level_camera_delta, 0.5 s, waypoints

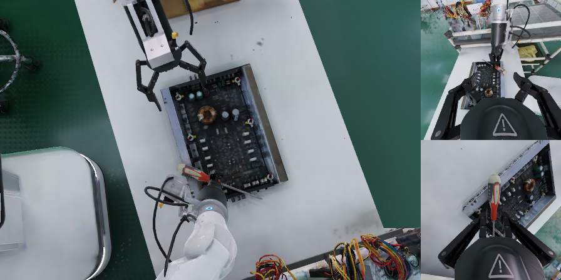R 1 1286 114, 0 92 38, 36 -35 86, 32. L -57 1084 266, 34 57 -75, -93 10 -34, 99. Camera 1354, 0 99 17, 100 0 0

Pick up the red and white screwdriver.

R500499502500500500468 L500500500
